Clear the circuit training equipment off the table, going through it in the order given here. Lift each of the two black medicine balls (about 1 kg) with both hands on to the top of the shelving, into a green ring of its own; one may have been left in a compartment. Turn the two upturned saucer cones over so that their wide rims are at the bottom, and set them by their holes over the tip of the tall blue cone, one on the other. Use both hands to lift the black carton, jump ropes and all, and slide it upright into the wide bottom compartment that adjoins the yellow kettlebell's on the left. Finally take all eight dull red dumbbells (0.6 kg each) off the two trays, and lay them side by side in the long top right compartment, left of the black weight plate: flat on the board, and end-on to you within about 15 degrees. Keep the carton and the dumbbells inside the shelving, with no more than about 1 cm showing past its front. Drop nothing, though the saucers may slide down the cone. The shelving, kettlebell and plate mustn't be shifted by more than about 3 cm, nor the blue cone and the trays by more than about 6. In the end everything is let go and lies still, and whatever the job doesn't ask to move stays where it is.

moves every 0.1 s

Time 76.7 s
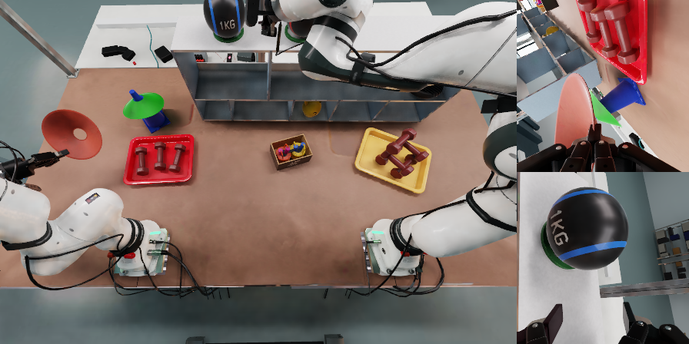C570 R498597417469554578511420559068e610570293 L301678341572531562445580524003e331572280

L523453522547523524498
L522458528548522523498
L521462535550519522498
L519464542552516520498
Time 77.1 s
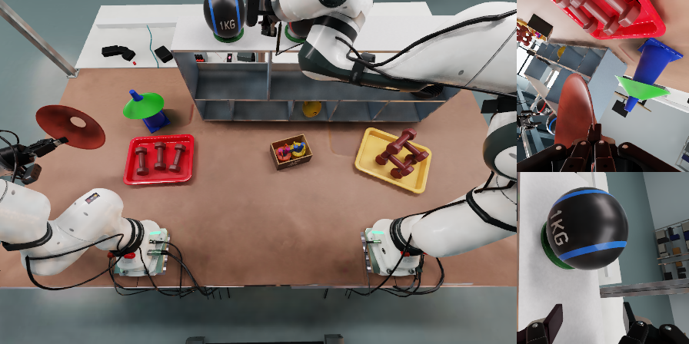C570 R498597417469554578511420559068e610570293 L309665349581520556442542569003e331571281

L519470549554513519498
L518475554555511517498
L518482560555509516498
L519486563556507515498
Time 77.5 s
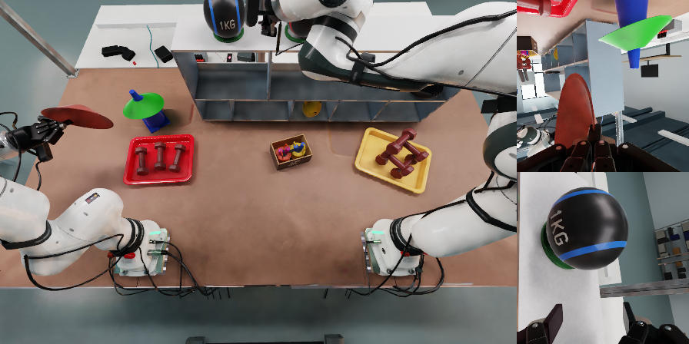C570 R498597417469554578511420559068e610570293 L317657365585505552449487585003e330574286

L519490568556504514498
L520493571557503513498
L519498574557499514498
L519503577557497514498
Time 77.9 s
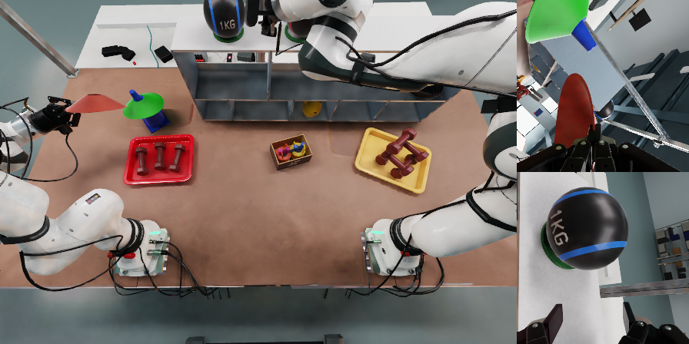C570 R498597417469554578511420559068e610570293 L325656385587489547458435563003e325582296

L517510580556492514498
L516516583555489515498
L512524575548488513498
L509529565541489511498
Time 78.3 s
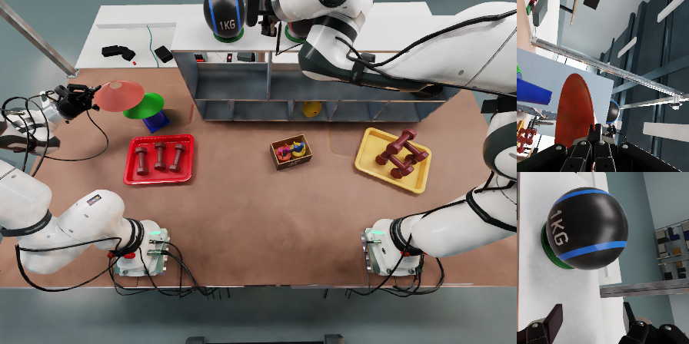C570 R498597417469554578511420559068e610570293 L333661407586476545466408517003e320594307

L502534544527492507498
L496538528517494503498
L491530517509495501498
L490521512505496500498
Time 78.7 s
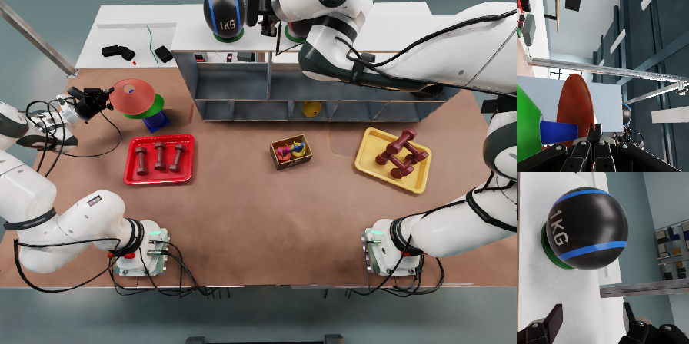C570 R498597417469554578511420559068e610570293 L334674414586472544469405501003e316606313

L492508509504497500498
L494499508503497501498
L495494507503498501498
L496492506503498501498
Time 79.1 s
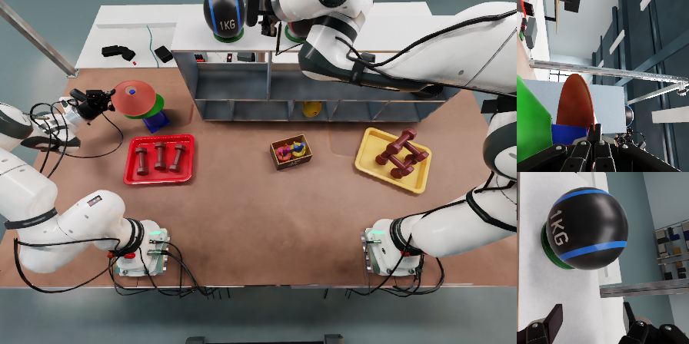C570 R498597417469554578511420559068e610570293 L333676415585472544469405499003e315610314

L497493506502498500498
L497494505502498500498
L498495504
L498496504
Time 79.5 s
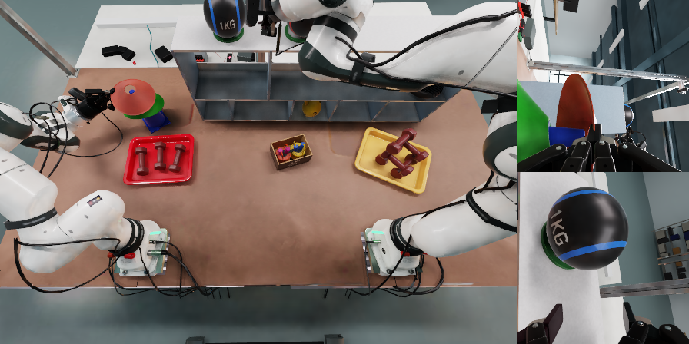C570 R498597417469554578511420559068e610570293 L333675415585472544470405498003e315610314

L497497503
L497498502
L498499500
hold
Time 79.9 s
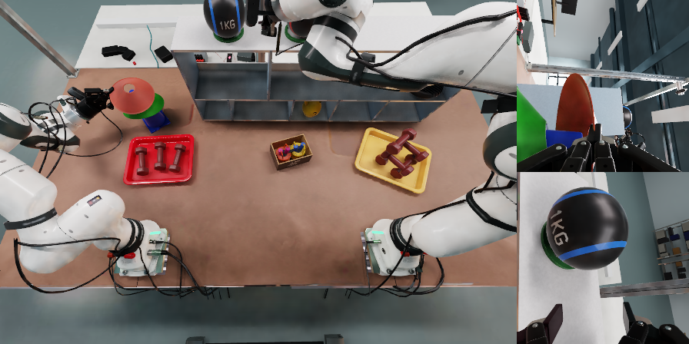C570 R498597417469554578511420559068e610570293 L332674416585471545469405497003e315610314

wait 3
L501501500
L501503500
L500507499
L500512499
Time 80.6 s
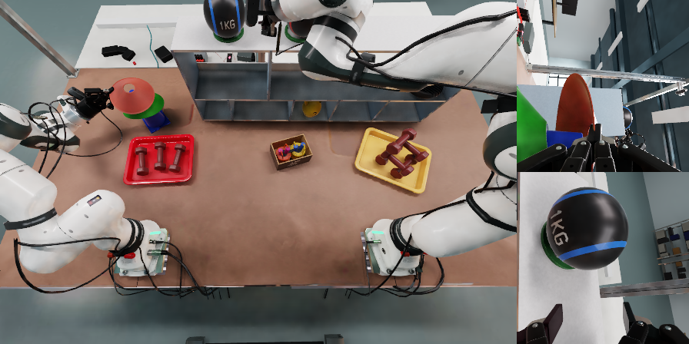C570 R498597417469554578511420559068e610570293 L332675416585472545470405497003e315610314

L500518499
L500522499
L500525499
L499526499
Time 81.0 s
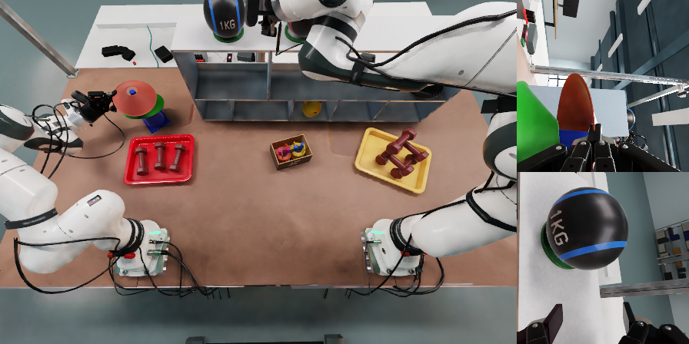C570 R498597417469554578511420559068e610570293 L333680416584471546469405497003e314612314

L499522500
L498518501
L498513501501502501532
L498508501501502501532
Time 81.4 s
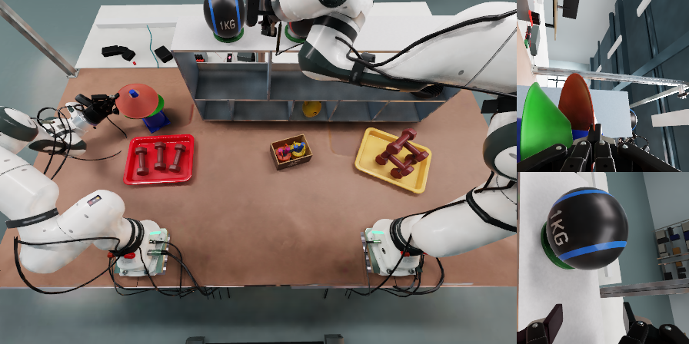C570 R498597417469554578511420559068e610570293 L332684416583471547468405497003e313615315

L499506500501502501531
L500505500501502501520
L500505499501502501508
L500505499
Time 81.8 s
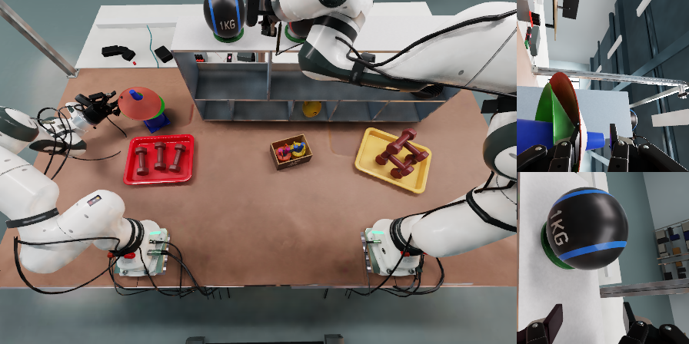C570 R498597417469554578511420559068e610570293 L332684416583471547468405497034e313616315

L500505499
L501504499
L502503498
L503501497
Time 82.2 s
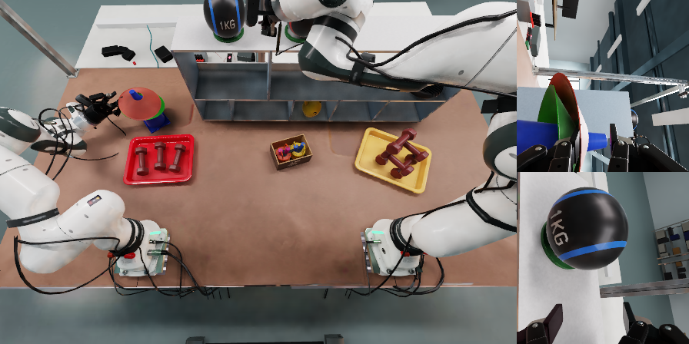C570 R498597417469554578511420559068e610570293 L332685416584471546469405496034e313617316

L502500497
L502500498
hold
hold
hold
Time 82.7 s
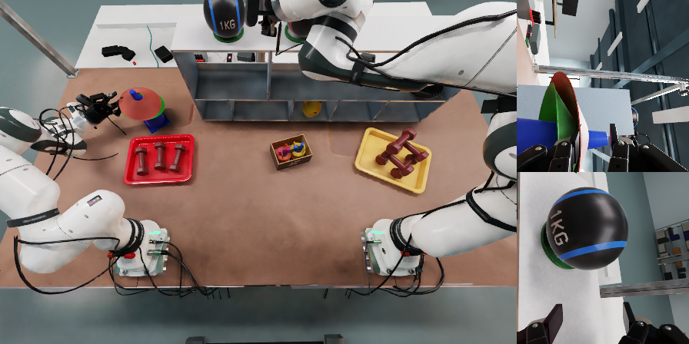C570 R498597417469554578511420559068e610570293 L332685416584471545469405497034e313618316

hold
hold
hold
hold
R494506496502501501460 L496501497
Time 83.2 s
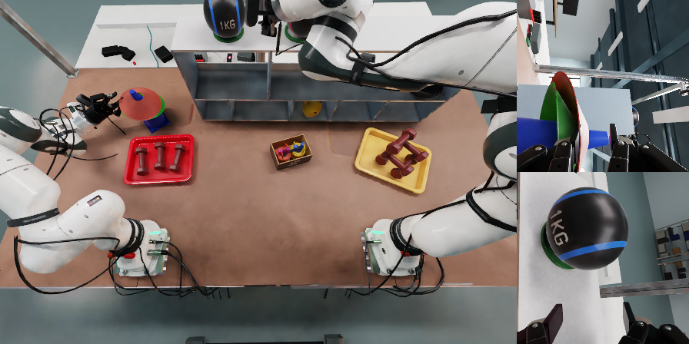C570 R498597417469554578511420559068e610570293 L332685416584471545469405497034e313618316

R487511493504501502460 L492503495
R469525482509501503460 L481508489
R452536473512501505460 L471513485
R442540467515505503464 L473513479498502501500
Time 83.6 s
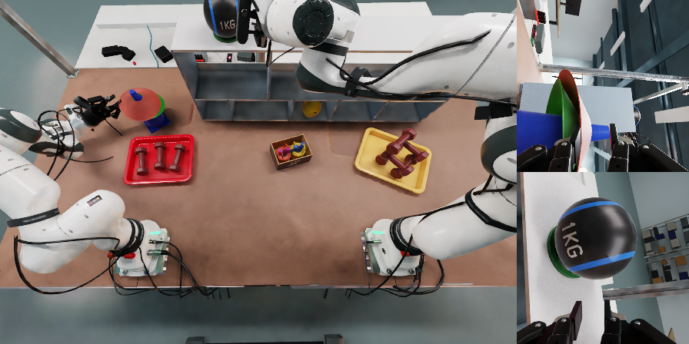C570 R491602412471545585515415550022e607571292 L328688413585473545471404498034e312618315

R436540465517509502473 L477511475496505502500
R446522470524518497484 L511497464486515506500
R454506475532526494500 L542482456478524510500
R472494487540522494500 L568467452470530515500
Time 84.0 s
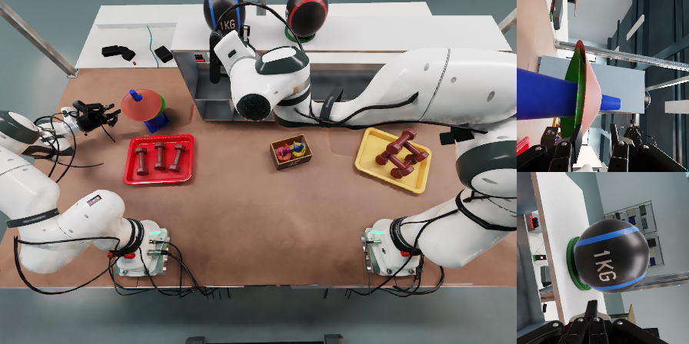C570 R481608402487526596519406528001e597574290 L328691403592480535476403509034e311618314

R485493497545516494500 L586456449466532519500
R508512510544501495500 L594452444465533522500
R527528518542489493500 L596454439465533524500
R547553517531477492500 L588463434467532529500
